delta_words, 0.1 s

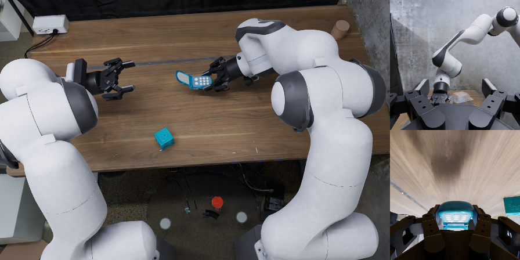R 25 995 643, -82 57 -6, 9 2 -100, 48. L -216 812 550, 97 -22 8, 8 0 -100, 82. Camera 1085, -2 91 40, 100 2 0

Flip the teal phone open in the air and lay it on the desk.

R right 6 down 34 away 14 tipnear 1 cw 1 tipright 7 close 40 L left 1 down 3 away 4 tipaway 0 close 1
